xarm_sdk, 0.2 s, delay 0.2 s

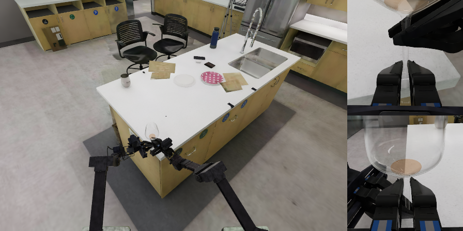R 592 140 93, 75 65 -7, 66 -75 1, 9. L 590 133 34, 43 -87 -23, -90 -45 0, 6. Camera -95 51 1013, 70 -4 -71, -2 -100 4
right.set_servo_cartesian([591.6, 139.8, 92.9, 175.3, -86.1, 45.8])
right.set_gripper_position(132)
left.set_servo_cartesian([590.0, 133.0, 34.0, -178.9, -77.0, -64.6])
left.set_gripper_position(83)

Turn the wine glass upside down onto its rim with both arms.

right.set_servo_cartesian([590.3, 139.2, 112.0, 174.2, -85.6, 46.9])
right.set_gripper_position(0)
left.set_servo_cartesian([589.7, 133.1, 54.8, -177.2, -76.6, -66.3])
left.set_gripper_position(0)
